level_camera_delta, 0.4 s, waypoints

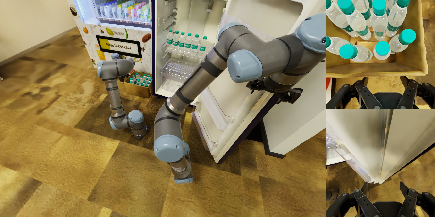R 395 368 392, 31 88 36, 77 -2 -63, 88. L -427 974 1302, 19 98 -7, -32 0 -95, 88. Camera 1095, 0 74 67, 100 0 0

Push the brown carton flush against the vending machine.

L509498497500500499499
